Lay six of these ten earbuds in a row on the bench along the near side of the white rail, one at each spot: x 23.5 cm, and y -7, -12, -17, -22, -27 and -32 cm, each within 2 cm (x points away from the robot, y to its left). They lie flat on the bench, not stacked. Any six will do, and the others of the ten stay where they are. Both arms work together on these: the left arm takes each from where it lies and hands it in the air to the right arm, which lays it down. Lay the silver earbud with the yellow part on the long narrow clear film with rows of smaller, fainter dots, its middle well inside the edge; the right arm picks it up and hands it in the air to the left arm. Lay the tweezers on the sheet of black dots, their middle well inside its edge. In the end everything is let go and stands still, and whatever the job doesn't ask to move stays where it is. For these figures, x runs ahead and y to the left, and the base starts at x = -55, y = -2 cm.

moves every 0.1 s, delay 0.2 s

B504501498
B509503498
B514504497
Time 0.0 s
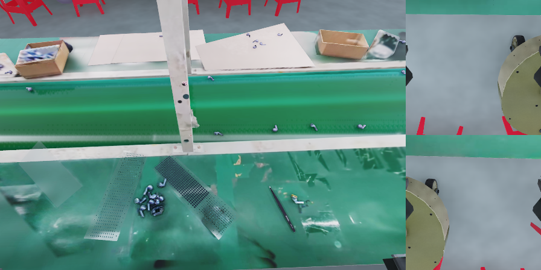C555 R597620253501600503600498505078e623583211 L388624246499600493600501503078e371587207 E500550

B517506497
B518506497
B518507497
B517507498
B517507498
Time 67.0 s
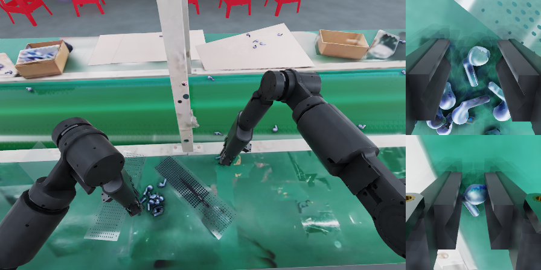C555 R512652330481598505479501402015e555559260 L445652295501600501453500588032e413596240 E500550

hold
hold
hold
R500501500500500500526 L500500500500500500495
R500501500500500500526 L500500500500500500495
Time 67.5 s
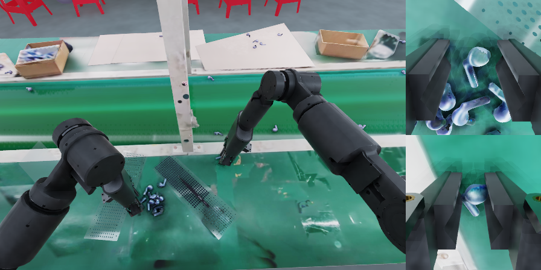C555 R512652330481598505479501402015e555558260 L445653295501600501453500588032e413596240 E500550

R500501500500500500519 L500500500500500500494
L500500500500500500494
L500501500500500500494
L500501500500500500494
L500500500500500500494
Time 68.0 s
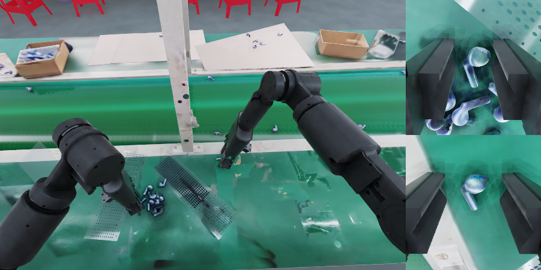C555 R512652330481598505479501402039e555558260 L445653295501600501453500588023e413596240 E500550

L500500500500500500494
L500501500500500500494
L500501500500500500494
L500500500500500500495
L500500500500500500495
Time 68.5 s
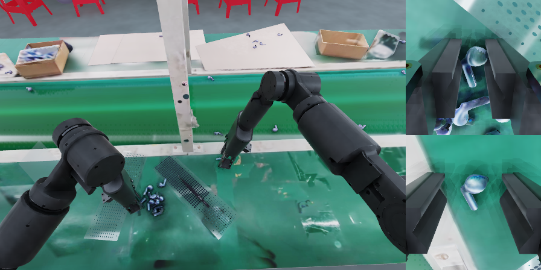C555 R512652330481598505479501402039e555558260 L445653295501600501453500588016e413596240 E500550

L500501500500500500507
hold
hold
hold
R500494500 L500497500
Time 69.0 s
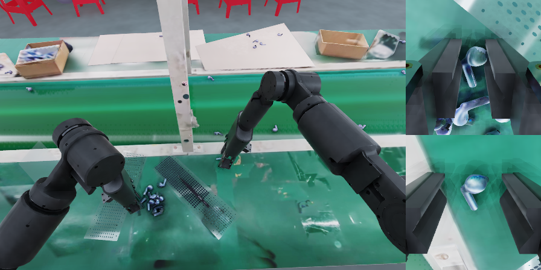C555 R512652330481598505479501402039e555558260 L445653295501600501453500588016e413596240 E500550

R500488500 L500493500
R500487500 L500492500
R500487500 L500492500
R500487500 L500492500
R500487500 L501493501
R500486500 L501493501
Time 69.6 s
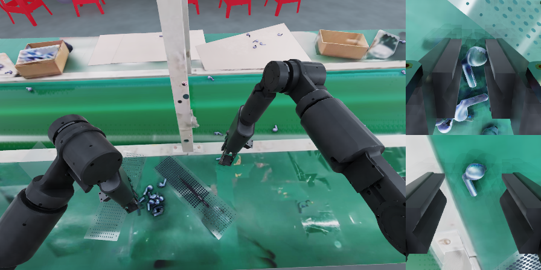C555 R512646331481598505479501402039e555559260 L444650295500600501453499588016e413595241 E500550

R500491499 L500494500
R500497500 L500498500
hold
hold
hold
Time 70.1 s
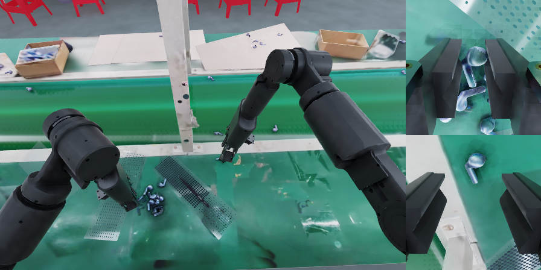C555 R512641331481598505479501402039e556559260 L444647296500600501453499588016e414594242 E500550

L505499501500503499500e499499502
L519496505501510497500e498495507
L535493508503519494500e496490512
L547491506503525493500e495487516
L552491500503528493500e495482519
L550492494502528493500e494481519
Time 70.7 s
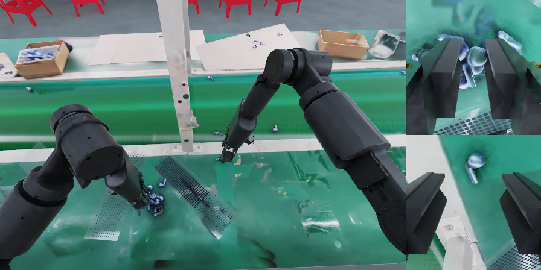C555 R512641331481598505479501402039e556559260 L453645297506600502467500594016e413592244 E500550

L543495488500526494500e495481518
L535497485499522495500e496482515
L524499487499516496500e497486511
L513500492499509498500e498491507
L504500497499503500500e500496503
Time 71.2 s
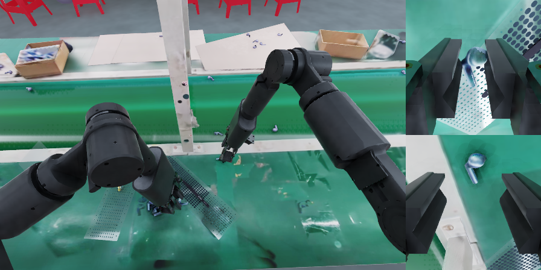C555 R512641331481598505479501402039e556559260 L478642292518598498515499599016e411582254 E500550

hold
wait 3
R499500499e500505499
R497500495500502500500e500511496
R492500489500503499500e499518493
R487499482500502499500e497521491
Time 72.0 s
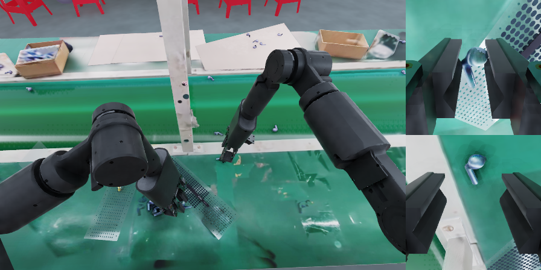C555 R512641330481598505479501402039e556559260 L481642290519598495523500597016e410580256 E500550

R482498474500502499500e497525488
R477499465e497527486
R474498457e496527484
R472497449499499500500e496527482
R474498446498498500500e496525482
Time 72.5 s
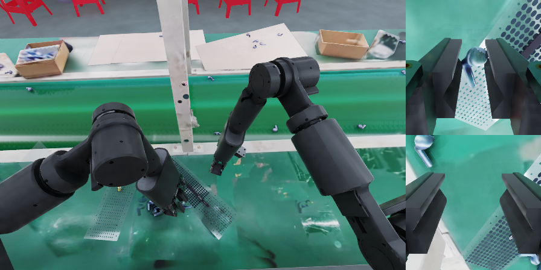C555 R503639318483598506473501404039e555572254 L481642290519598495523500597016e410580256 E500550

R478498446498497500500e496521483
R482497452e498519485
R487498462499498501500e499514488
R493499477e499508493
R498501491e500503498
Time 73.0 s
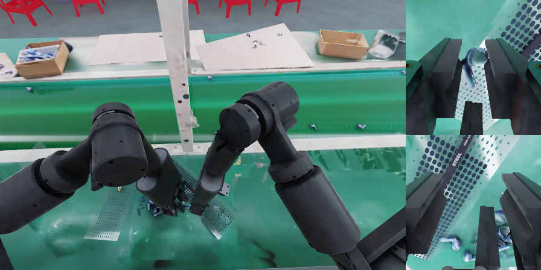C555 R492637293483598504475499403039e553583246 L481642290519598495523500597016e410580256 E500550

hold
hold
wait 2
L502495499
L504489499
L505487499
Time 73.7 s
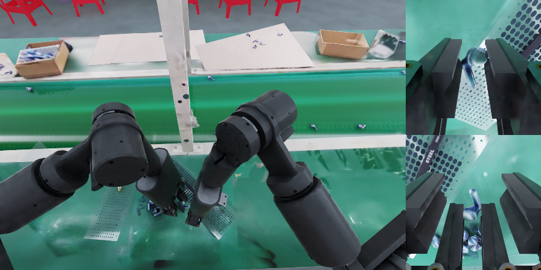C555 R489637287482598503477498403039e553585244 L481642290519598495523500597016e410579256 E500550

L505488499e498489507
L502494499e496493506
hold
hold
hold
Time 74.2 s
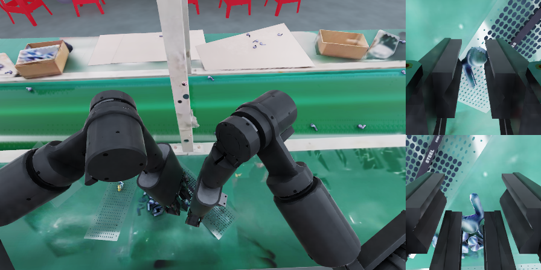C555 R489637287482598503477498403039e553585244 L484636289520598495524500597016e411575258 E500550

L500501500
L500502500
L499503501
L499502501
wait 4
R500500500500500500467
R500500500500500500467
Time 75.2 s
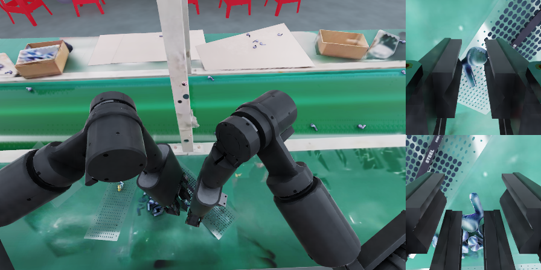C555 R489637287482598503477498403039e553585244 L483636289520598495524500597016e411575258 E500550

R500500500500500500478
hold
hold
hold
L500501500500500500540
L500500499500500500540
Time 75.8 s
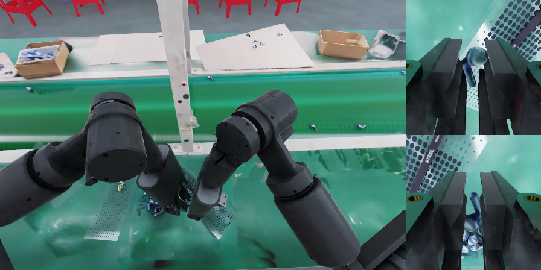C555 R489637287482598503477498403009e553585244 L483636289520598495524500597016e411575258 E500550

L497495500500500500540
L493491502500500500534
L492489502500500500522
L494492501500500500512e492494506
L498497501e494496504
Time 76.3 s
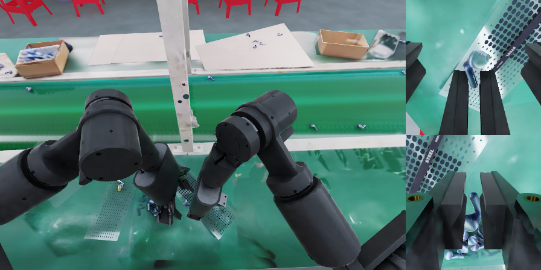C555 R489637287482598503477498403009e553585244 L482635289519598495524500597069e410575258 E500550

L499500501
hold
hold
R502502504e501498502
R509506516500499499500e504495506
R519510531500499498500e508491512
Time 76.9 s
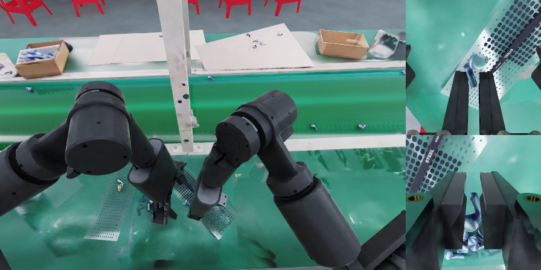C555 R489637287482598503477498403009e553585244 L480633290519598495524500597075e408574260 E500550

R529512542e512487516
R537514549499500499500e515484518
R542514551e516480520
R546511552e518478520
R547509547e518478518
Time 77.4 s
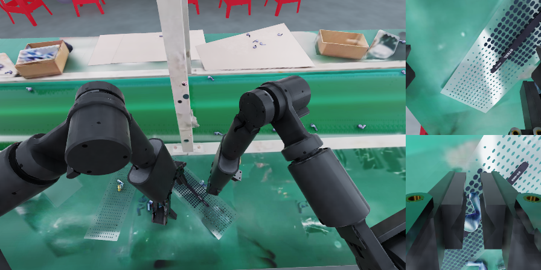C555 R503643306484599501479498402009e559579251 L480633290519598495524500597075e408574260 E500550

R544506540501501501500e518479516
R537504533e516482513
R528503523501500502500e511485509
R517501512e507492505
R506500505e501495502
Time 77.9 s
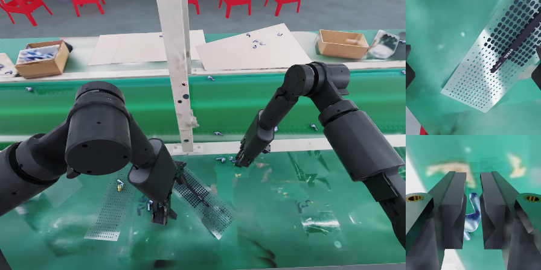C555 R526647327483599502479499402009e568569259 L480633290519598495524500597075e408574260 E500550

hold
hold
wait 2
L500501500505523499500
L500501500509546498500
L499500500509551498500
